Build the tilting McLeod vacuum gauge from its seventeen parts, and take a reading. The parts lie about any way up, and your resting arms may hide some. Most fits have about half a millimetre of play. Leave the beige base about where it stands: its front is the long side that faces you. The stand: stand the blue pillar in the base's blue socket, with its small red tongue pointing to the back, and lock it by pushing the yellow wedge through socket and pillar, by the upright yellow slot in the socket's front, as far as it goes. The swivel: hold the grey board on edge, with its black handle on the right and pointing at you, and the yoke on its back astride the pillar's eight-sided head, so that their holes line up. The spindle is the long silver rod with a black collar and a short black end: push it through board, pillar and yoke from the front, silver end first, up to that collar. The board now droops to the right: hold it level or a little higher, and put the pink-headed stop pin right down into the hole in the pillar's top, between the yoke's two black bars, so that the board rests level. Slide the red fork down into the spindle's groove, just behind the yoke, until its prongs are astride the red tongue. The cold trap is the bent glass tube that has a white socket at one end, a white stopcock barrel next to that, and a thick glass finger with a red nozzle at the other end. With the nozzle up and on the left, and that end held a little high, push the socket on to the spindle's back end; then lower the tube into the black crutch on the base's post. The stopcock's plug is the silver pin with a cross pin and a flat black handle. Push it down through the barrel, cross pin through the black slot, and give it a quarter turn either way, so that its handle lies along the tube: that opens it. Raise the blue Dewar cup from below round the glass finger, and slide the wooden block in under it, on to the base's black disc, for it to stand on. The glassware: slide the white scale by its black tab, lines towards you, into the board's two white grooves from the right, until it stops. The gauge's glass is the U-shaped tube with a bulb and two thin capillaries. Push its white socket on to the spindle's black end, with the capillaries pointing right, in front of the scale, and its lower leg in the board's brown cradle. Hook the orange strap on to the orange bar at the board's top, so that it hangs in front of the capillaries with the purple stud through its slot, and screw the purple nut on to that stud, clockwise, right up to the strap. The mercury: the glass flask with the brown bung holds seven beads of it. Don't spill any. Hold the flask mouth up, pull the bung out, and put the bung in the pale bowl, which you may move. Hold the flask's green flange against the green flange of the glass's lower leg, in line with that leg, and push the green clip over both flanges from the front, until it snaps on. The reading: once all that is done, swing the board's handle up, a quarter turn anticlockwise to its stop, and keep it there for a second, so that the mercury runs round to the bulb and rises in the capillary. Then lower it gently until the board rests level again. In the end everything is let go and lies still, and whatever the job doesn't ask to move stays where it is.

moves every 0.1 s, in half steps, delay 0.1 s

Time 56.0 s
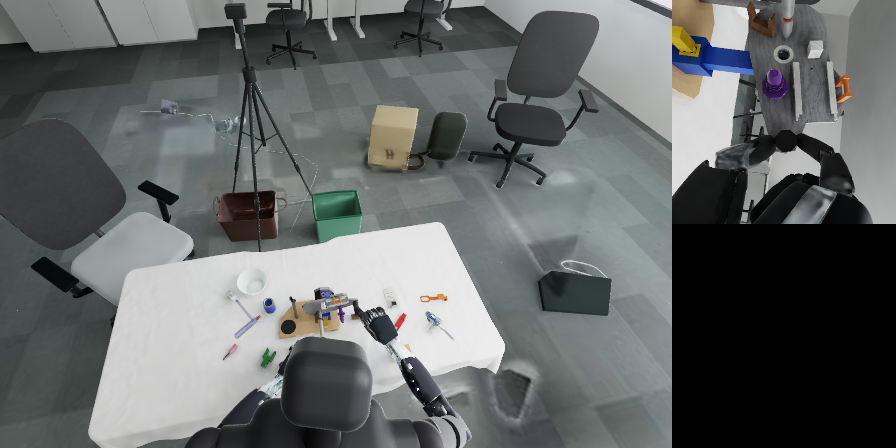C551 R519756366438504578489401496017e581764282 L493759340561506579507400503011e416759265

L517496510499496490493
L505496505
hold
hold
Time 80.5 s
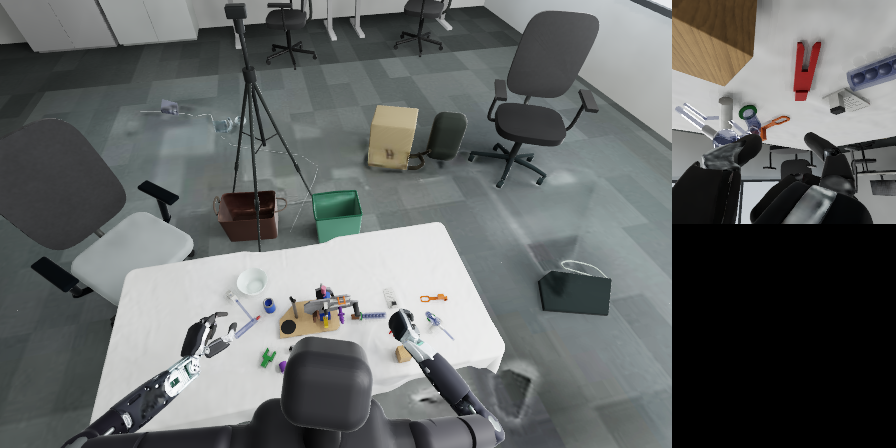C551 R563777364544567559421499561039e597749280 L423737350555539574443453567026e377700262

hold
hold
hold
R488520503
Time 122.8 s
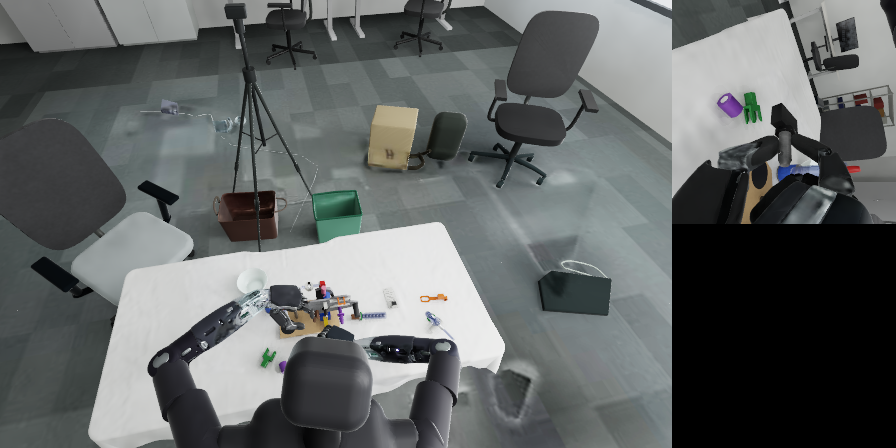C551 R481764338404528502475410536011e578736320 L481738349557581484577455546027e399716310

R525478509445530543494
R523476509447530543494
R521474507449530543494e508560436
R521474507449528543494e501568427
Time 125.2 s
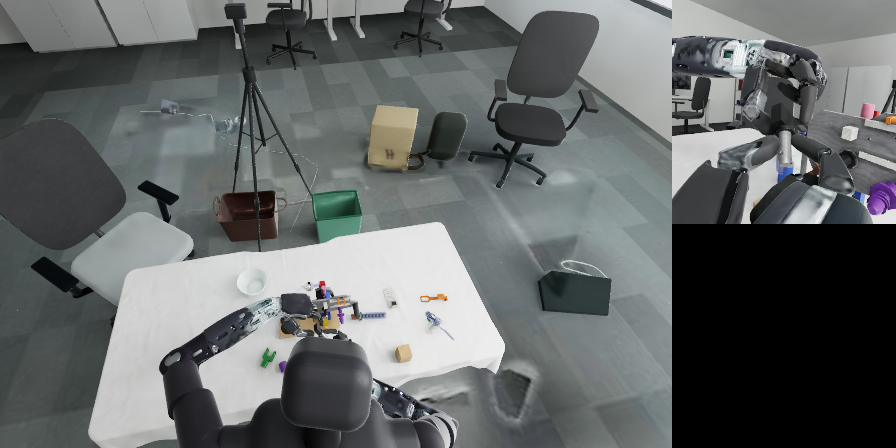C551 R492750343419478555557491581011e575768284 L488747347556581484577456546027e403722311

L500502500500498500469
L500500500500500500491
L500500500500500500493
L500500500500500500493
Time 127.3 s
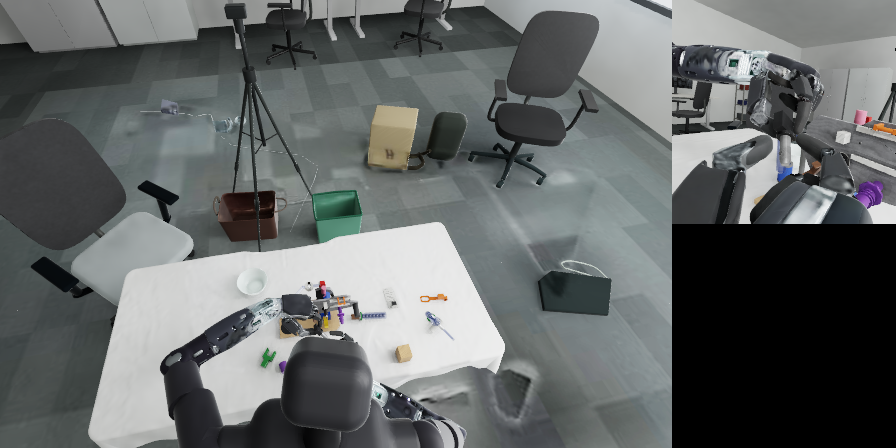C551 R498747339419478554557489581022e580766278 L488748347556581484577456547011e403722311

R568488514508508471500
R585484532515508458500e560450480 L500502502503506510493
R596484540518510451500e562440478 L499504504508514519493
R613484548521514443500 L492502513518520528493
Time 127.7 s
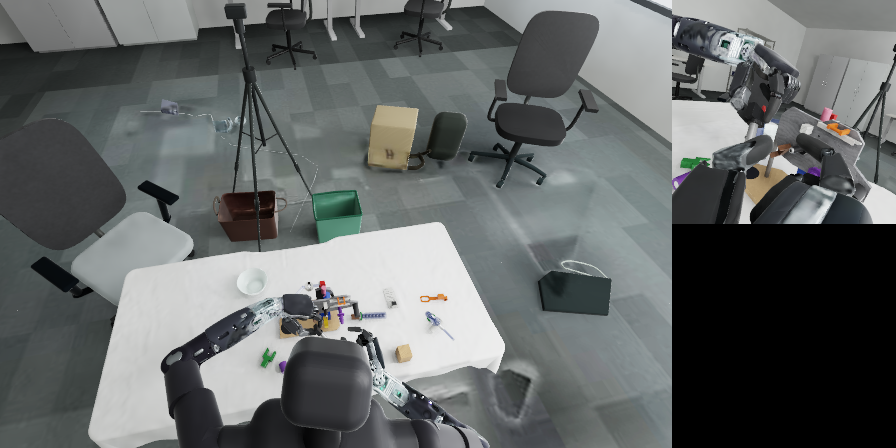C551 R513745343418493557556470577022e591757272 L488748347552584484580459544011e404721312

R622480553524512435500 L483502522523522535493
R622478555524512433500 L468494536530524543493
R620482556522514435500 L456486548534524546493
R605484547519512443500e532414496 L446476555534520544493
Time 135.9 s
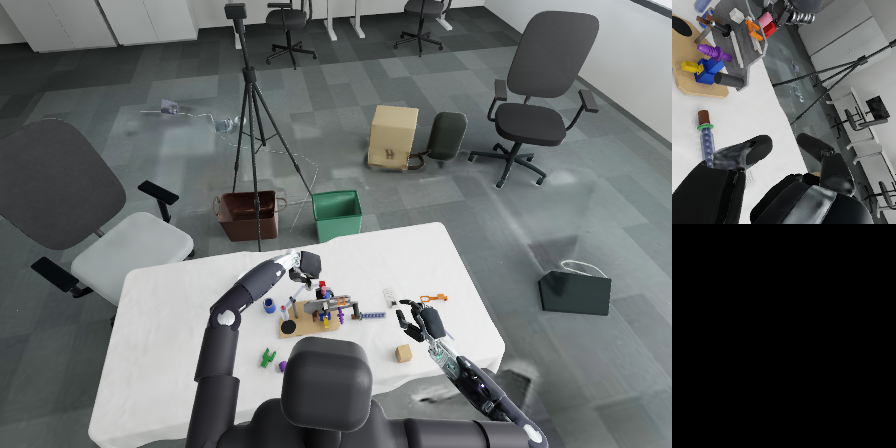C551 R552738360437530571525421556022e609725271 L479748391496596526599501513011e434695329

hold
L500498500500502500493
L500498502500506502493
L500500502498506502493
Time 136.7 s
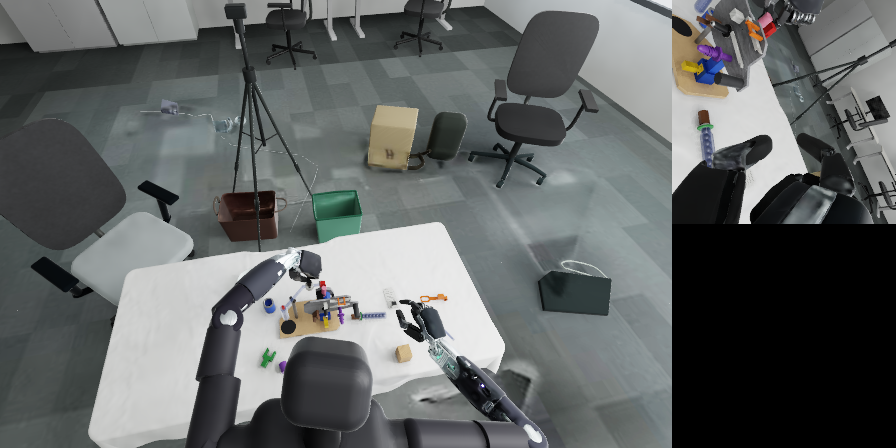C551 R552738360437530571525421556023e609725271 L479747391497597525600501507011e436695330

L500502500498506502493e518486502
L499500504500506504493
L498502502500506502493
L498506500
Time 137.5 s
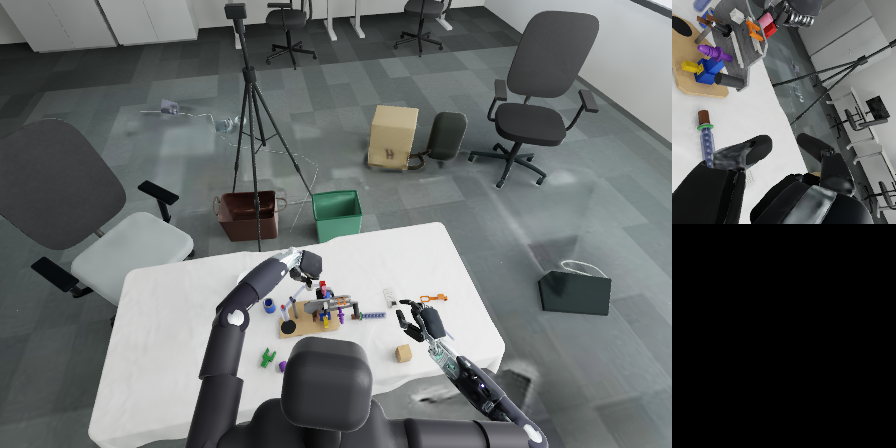C551 R552738360437530571525421556023e609725271 L479749391498597525600502502011e439694330

L498510500e510492501
L498510500e512492500
L496510500
L498512500
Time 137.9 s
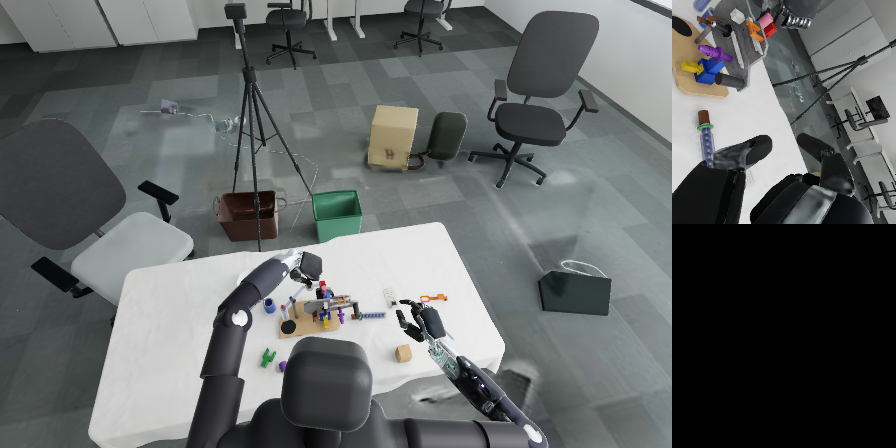C551 R552738360437530571525421556023e609725271 L479750391498597525600502502011e440694330

L498512498
L498512500
L496512500
L496508500
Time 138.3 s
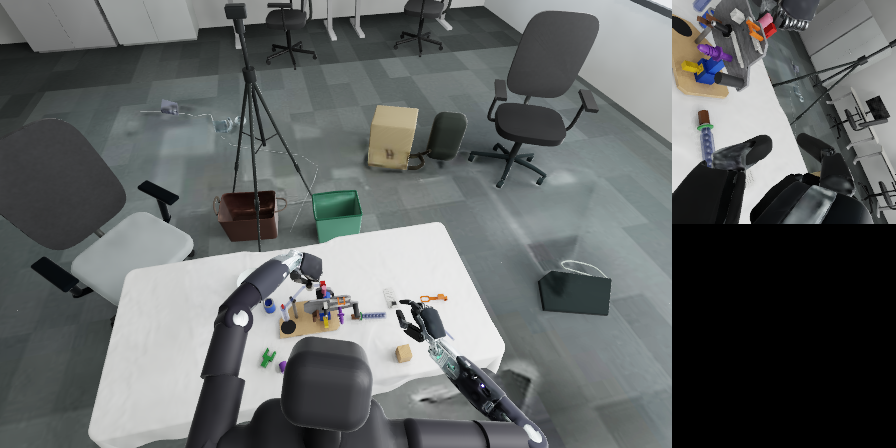C551 R552738360437530571525421556023e609725271 L479752391498597525600502502011e440694330

L498506498
L500500500
hold
hold
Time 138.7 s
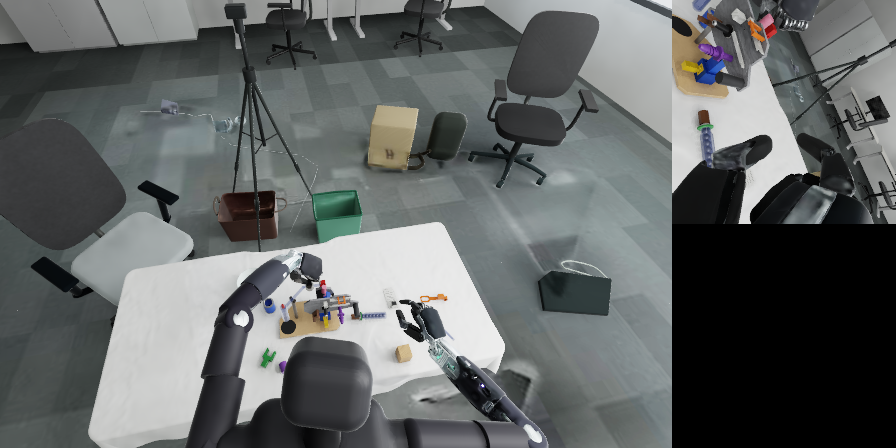C551 R552738360437530571525421556023e609725271 L479752391498597525600502502011e440695330

hold
hold
L496502499500476500493
L496502499500454500493
L494500499500448498493
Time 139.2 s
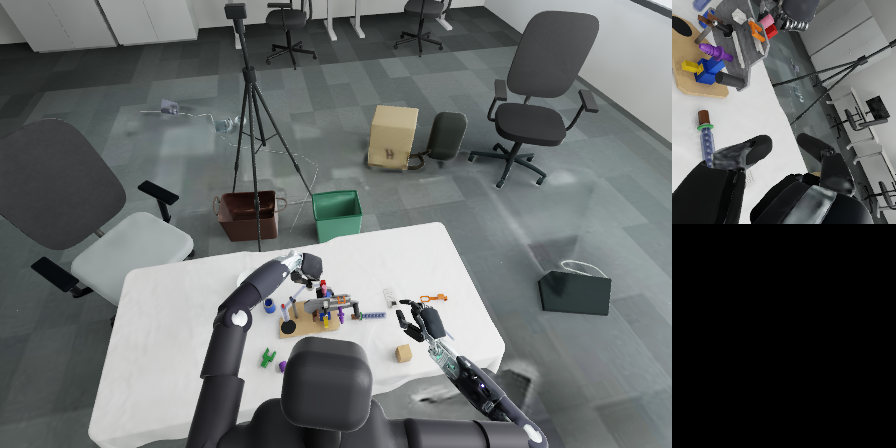C551 R552738360437530571525421556023e609725271 L479752391494597525599503514011e439694330

L494500497500448498493
L494500497502446500493
L496500497500446500493
L496500497500448498493
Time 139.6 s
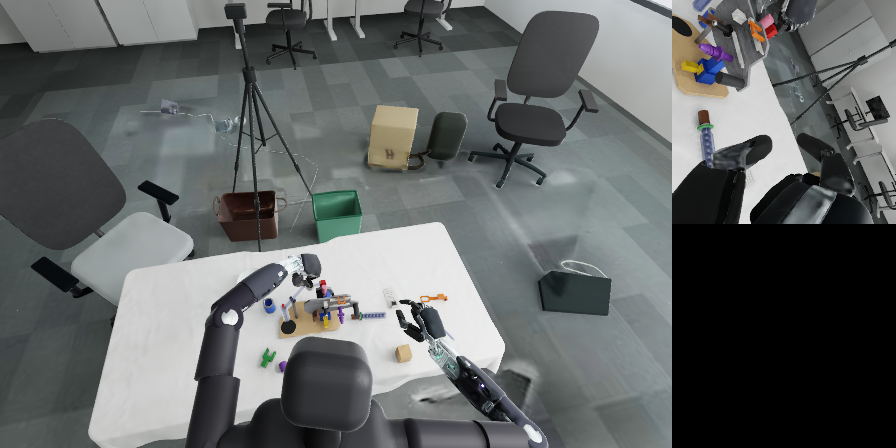C551 R552738360437530571525421556023e609725271 L478752391485597521586502552011e435692329

L496500497500448498493
L495500495500446500493
L497500494500446500493
L497500494500448500493
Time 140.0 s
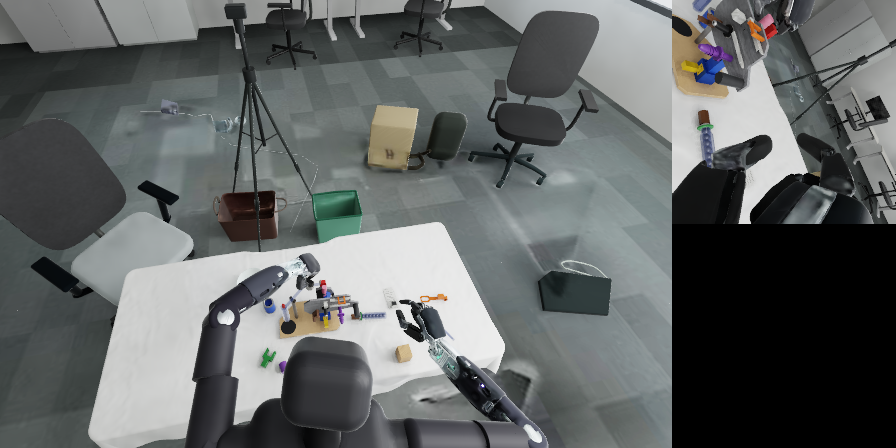C551 R552738360437530571525421556023e609725271 L477752390478597514558502581011e433692329

L497500494500448500493
L499500494502446500493
L501500494502448500493
L503500494500448500493
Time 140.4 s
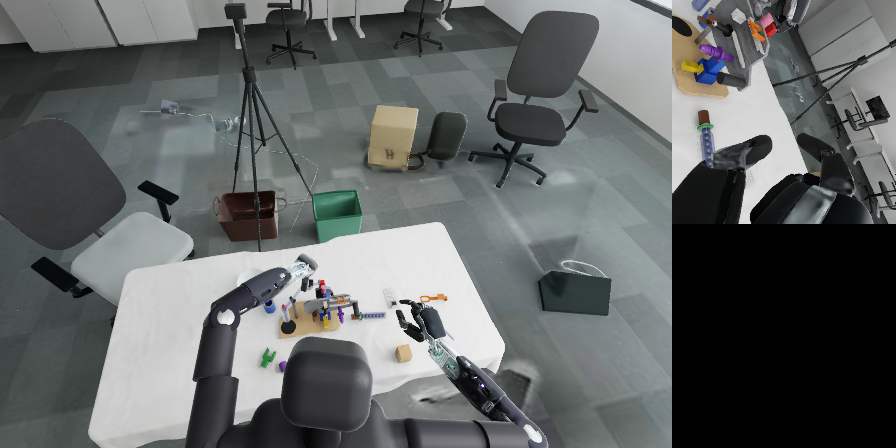C551 R552738360437530571525421556023e609725271 L476752390474596505522501598011e434692329

L503500494500448500493
L504500498500470498493
L502500500500492498493
hold
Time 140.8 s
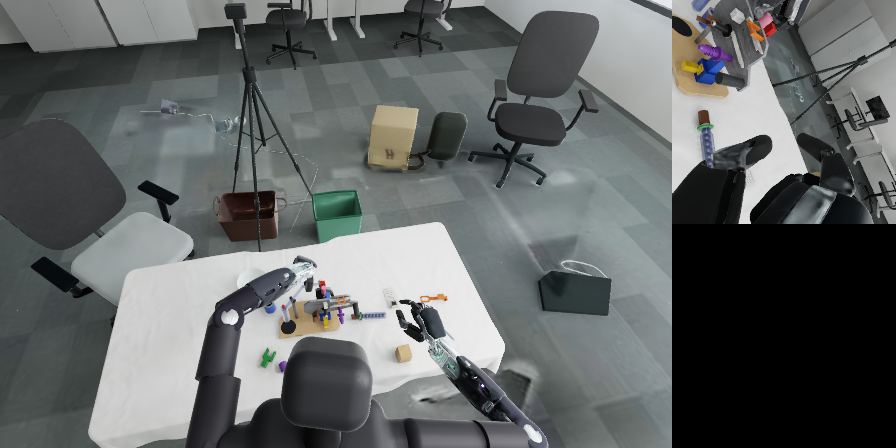C551 R552738360437530571525421556023e609725271 L477752389474596498494501600010e436692329

hold
hold
L500502498500502500493
L501502496
L501500496500506500493
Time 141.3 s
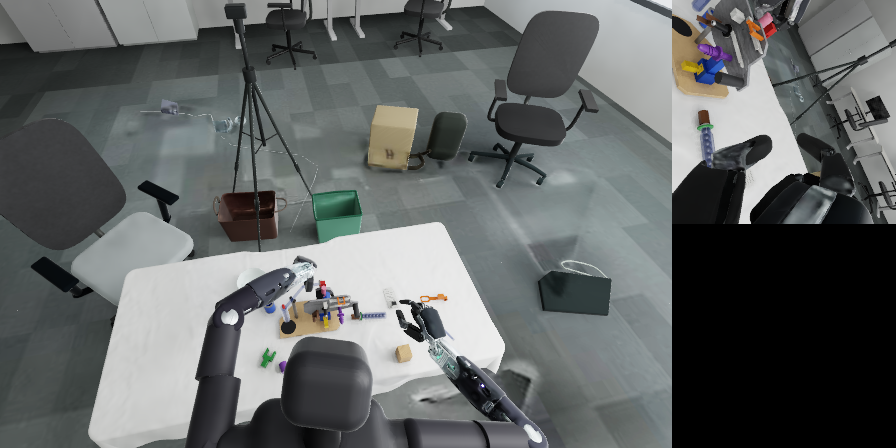C551 R552738360437530571525421556023e609725271 L477752389474597498494501600010e436692329

L500500496
L500500496500506500494e506482499
L500500496e508480499
L500500500500500500494
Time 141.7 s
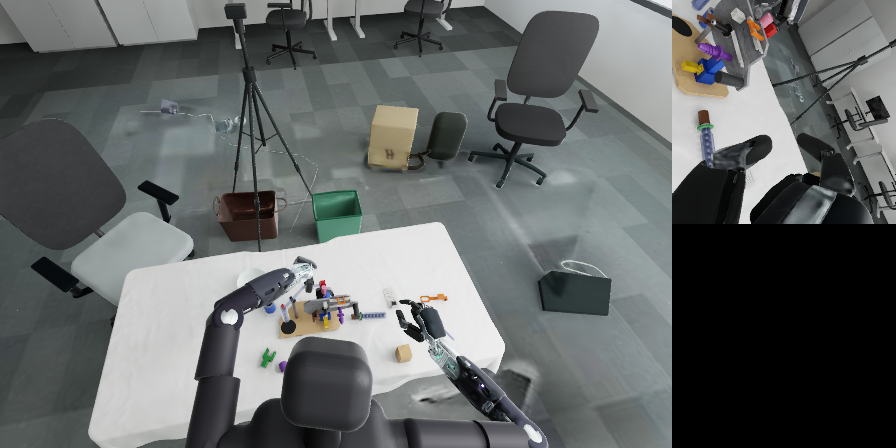C551 R552738360437530571525421556023e609725271 L477752388475597499498501600010e436691329

L500500500500500500494
hold
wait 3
L500500500500500500524
L500500500500500500524
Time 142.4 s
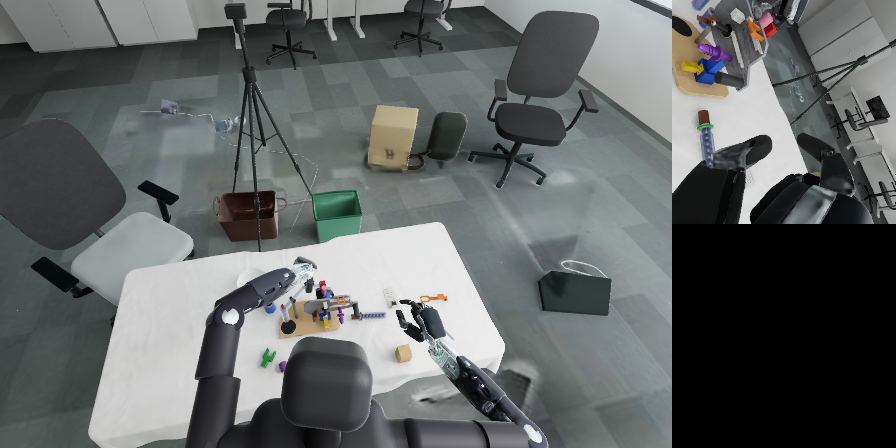C551 R552738360437530571525421556023e609725271 L477752388475597499498501600011e436690329

L500500500500500500515
L500500500500500500506
L500500500500500500505
hold
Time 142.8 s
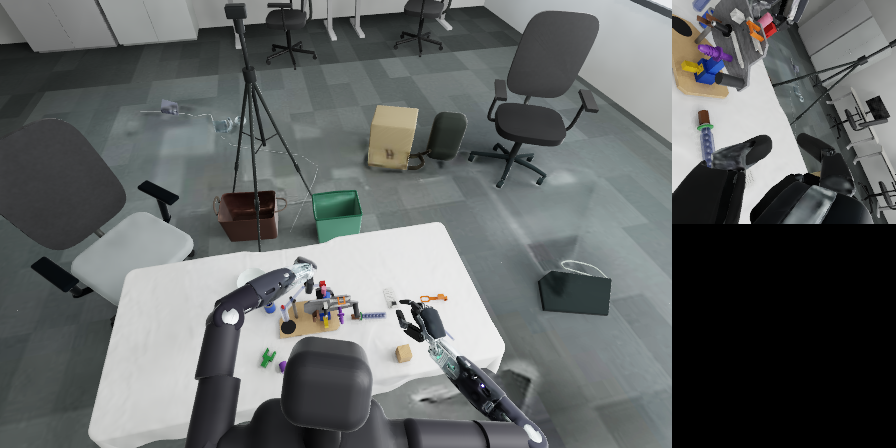C551 R552738360437530571525421556023e609725271 L477752388475597499498501600023e436689329

hold
L502482500
L506464501
L504452501
L504450501502500498500
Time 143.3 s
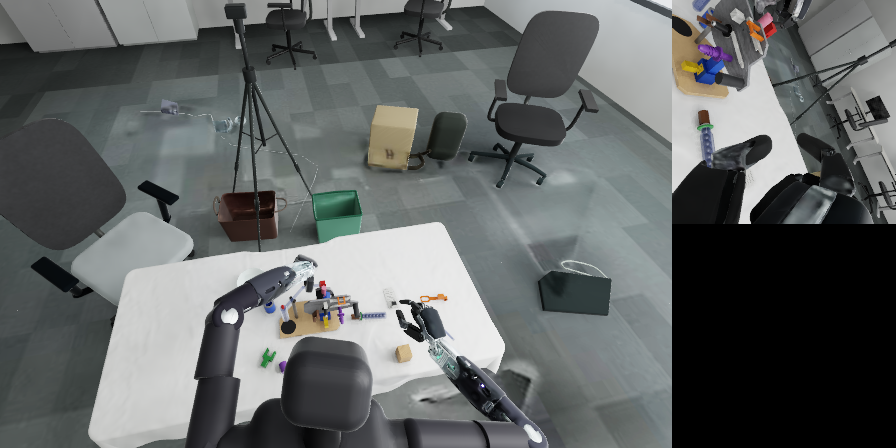C551 R552738360437530571525421556023e609725271 L478748388474597498498501600023e436687329

L484468500502496488500
L466486498505492479500e452480486
L435506496506484471537e421492480
L419514496508484467537
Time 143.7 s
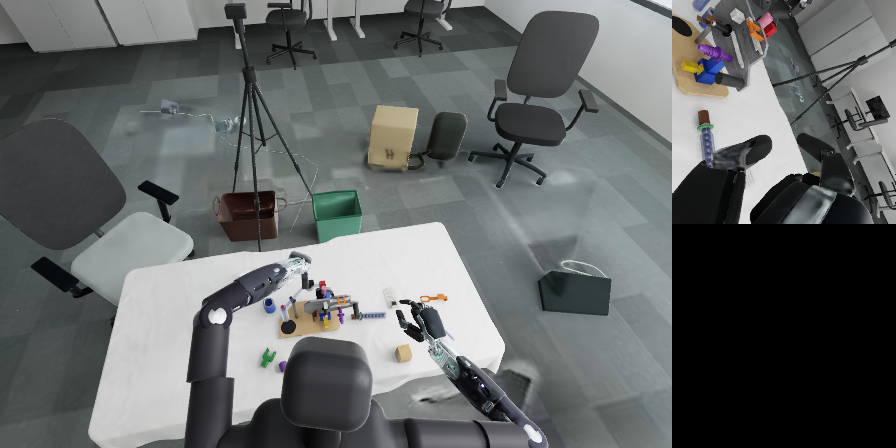C551 R552738360437530571525421556023e609725271 L474743387485599501495499600031e429684326

L400534492507480459521
L392550489508478455506
L386572488506476453505
L388586488506478453500
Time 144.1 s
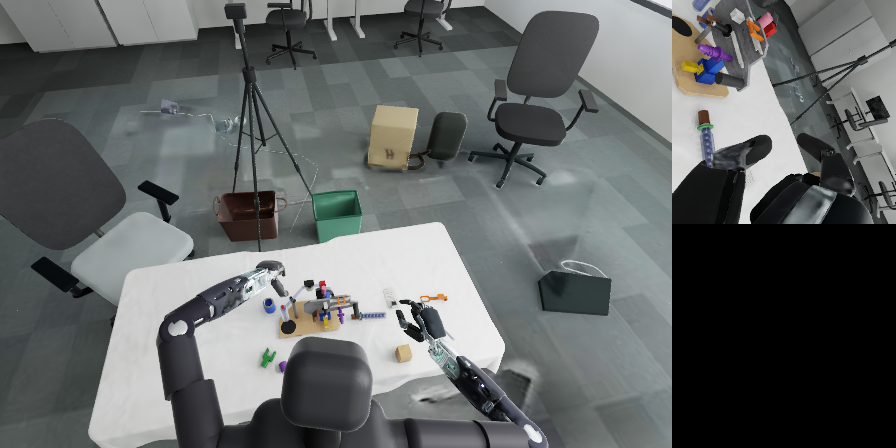C551 R552738360437530571525421556023e609725271 L455750386515599508481495598056e408690319

L402590488505480459500
L412586491504480467500
L435570492505486473500
L447560493503488479500e483554476
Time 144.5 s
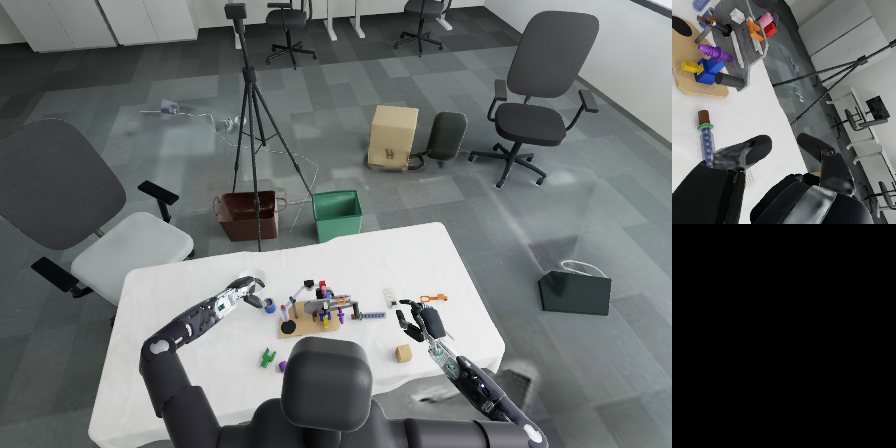C551 R552738360437530571525421556023e609725271 L437766385540590516468497595057e397702311

L473534495500494488500e490536485
L489514495
hold
hold
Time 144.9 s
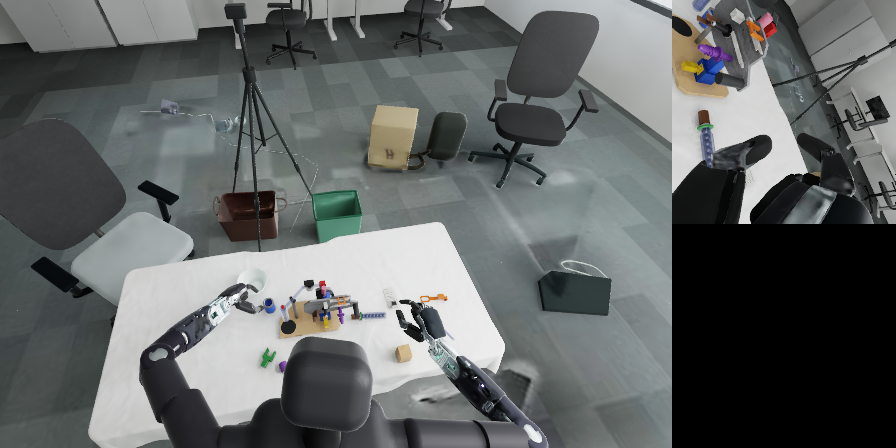C551 R552738360437530571525421556023e609725271 L432772384546587518465499594057e395708309

hold
L506516503
L515534506
L521548505
L521552505
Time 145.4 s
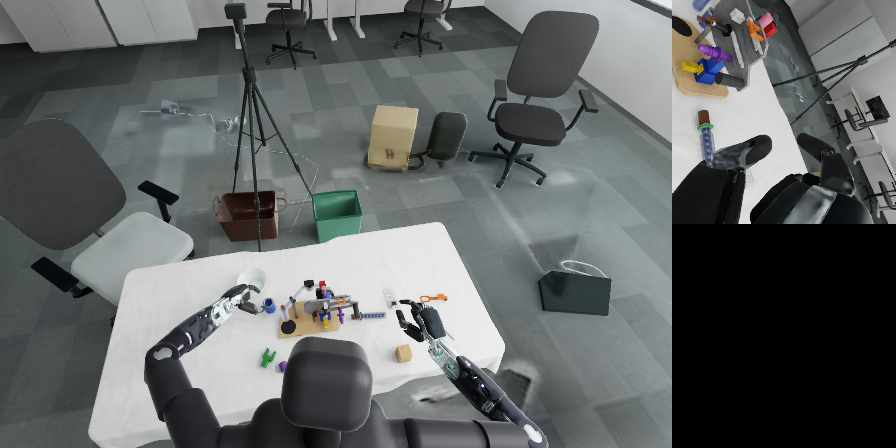C551 R552738360437530571525421556023e609725271 L434776385546587519465499594057e397711310

L517546504
L515540504
L510530503
L510526501
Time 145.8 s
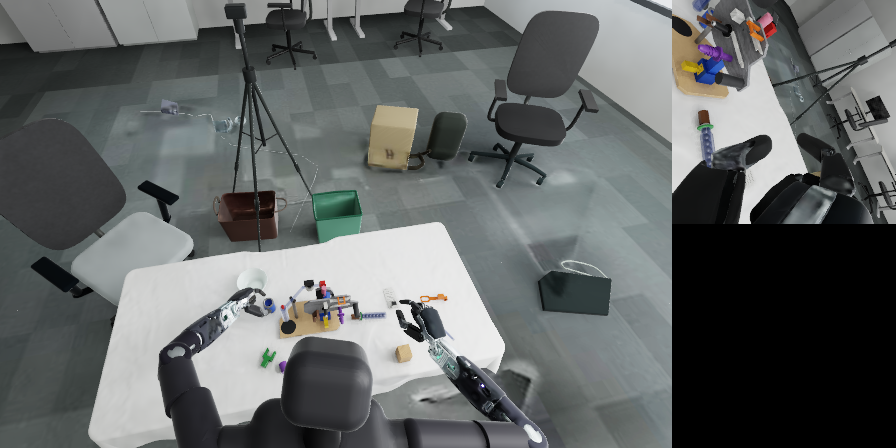C551 R552738360437530571525421556023e609725271 L437784386546587519465499594057e402717312

L506518501
L504516501
L502510500500500500460
L500506498500500500460
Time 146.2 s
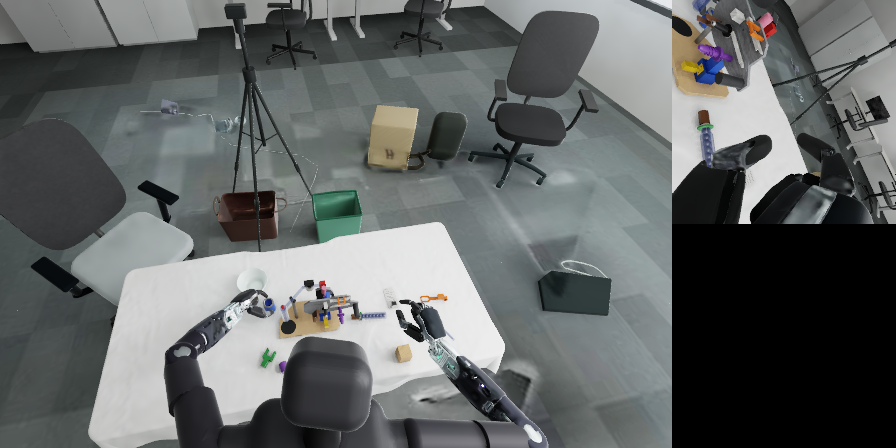C551 R552738360437530571525421556023e609725271 L438788386547587519465499594050e404719313

L500502500500500502460
L500502500500500502465
L500502500500500502465
L500502500500500500465
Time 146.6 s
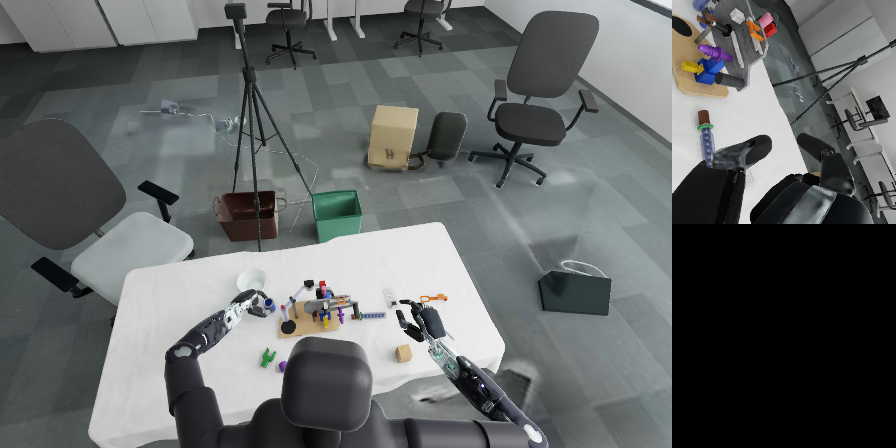C551 R552738360437530571525421556023e609725271 L438788386546587519465499594039e404719313

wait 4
L500484498
L500466498
L501464490
L501472480500496498490
L507484457500492496490
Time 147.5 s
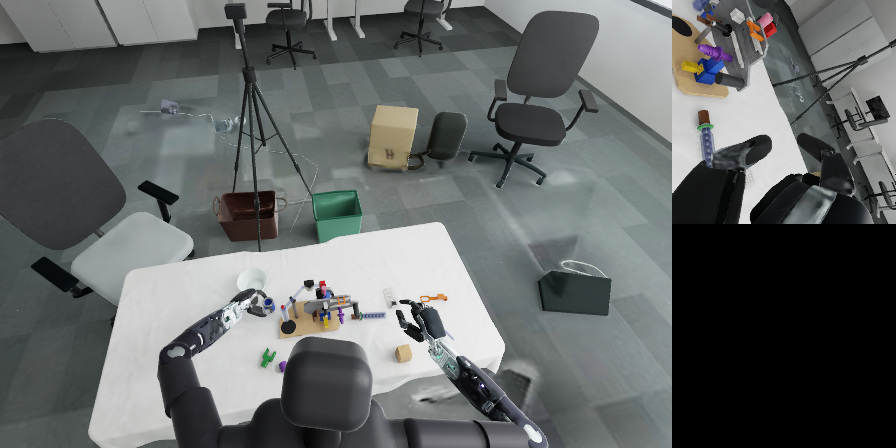C551 R552738360437530571525421556023e609725271 L439783384546587518465499594039e400716311

L508494438501488496490
L517500425500484496490
L521500423498478496490
L529500438498472496490
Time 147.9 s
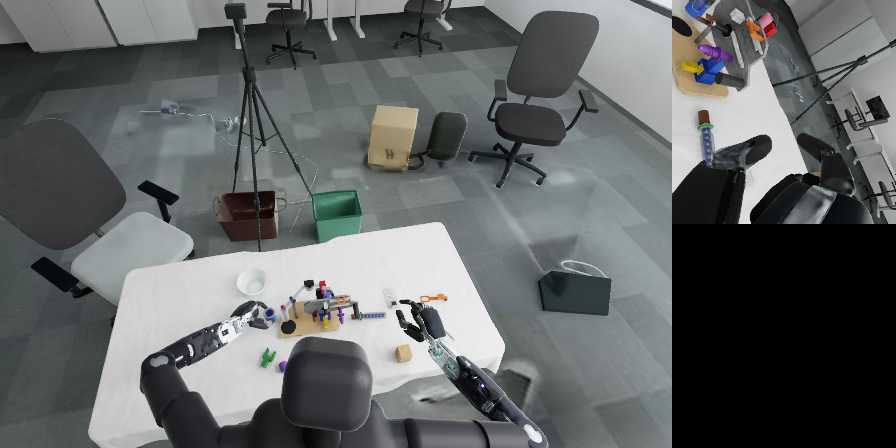C551 R552738360437530571525421556023e609725271 L442782372546586523455500589039e394714305

L532502454498470498490
L532500468498476502490
L531500474499482504490e500532486
L519498488500490500490e501524490
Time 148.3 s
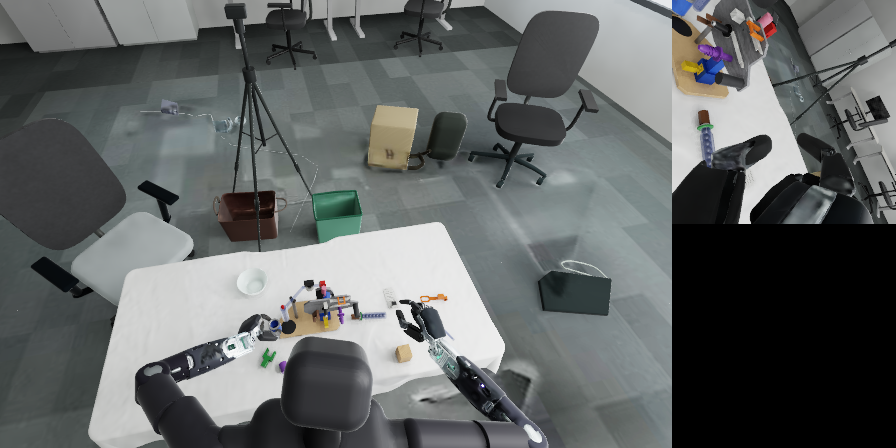C551 R552738360437530571525421556023e609725271 L448783363539587531439499579039e391717301

L507502493
hold
L500498502
L500496504
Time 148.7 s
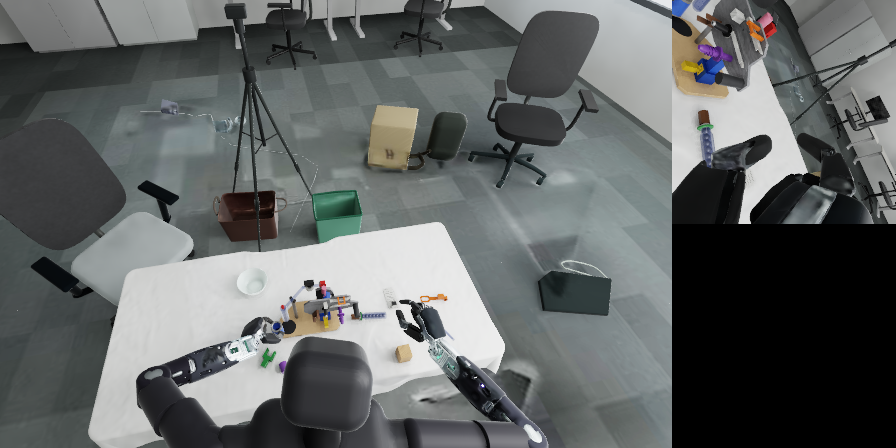C551 R552738360437530571525421556023e609725271 L449783361539587532437500578039e391720299

L500496504
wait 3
L500498504
L501498506500502498490
L507500505
L509502505
L506502503
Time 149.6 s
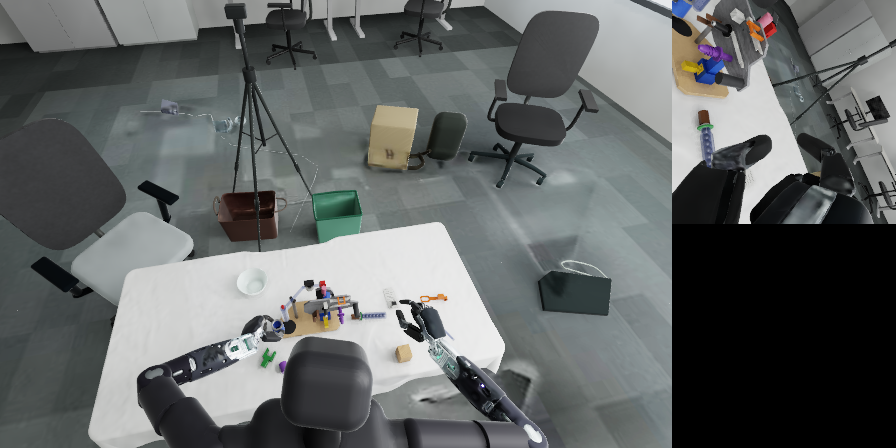C551 R552738360437530571525421556023e609725271 L450783362540586531437501578040e392720300

L504502503
L507502505
L506500503
L506500503
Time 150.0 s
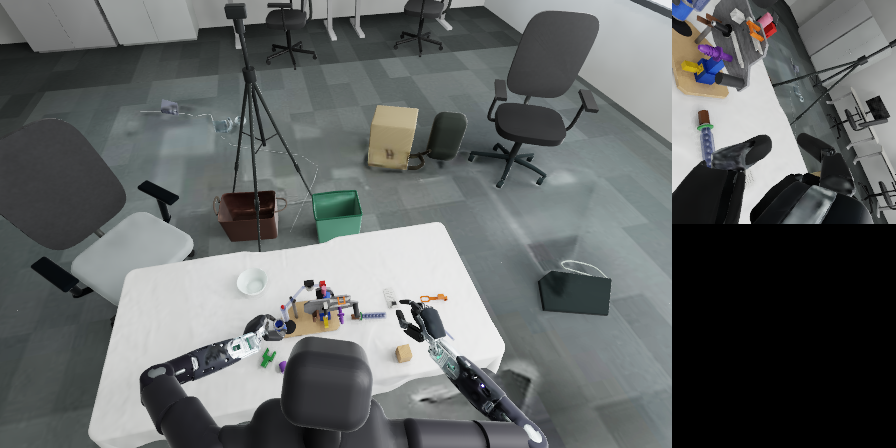C551 R552738360437530571525421556023e609725271 L451783363540586531437501578040e393720301

L509500505
L506500503e507494511
L506500503e506492513
L507502505
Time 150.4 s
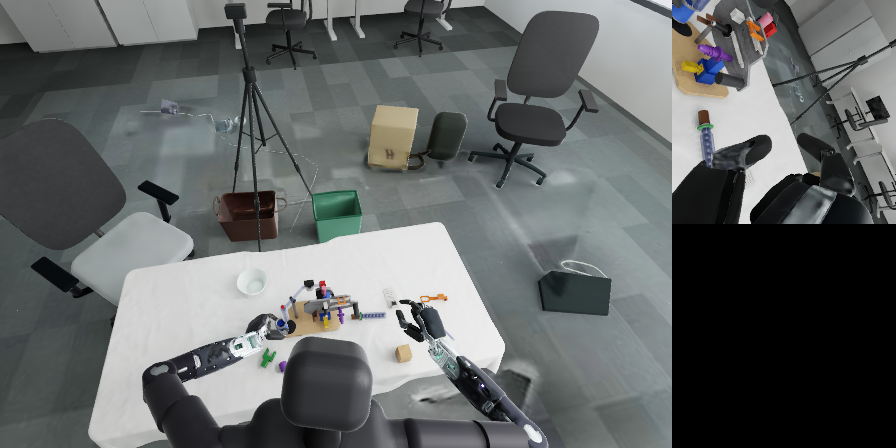C551 R552738360437530571525421556024e609725271 L453783364540586531437501578040e394720302

L504502503
L506502501
L506502503
L506502503
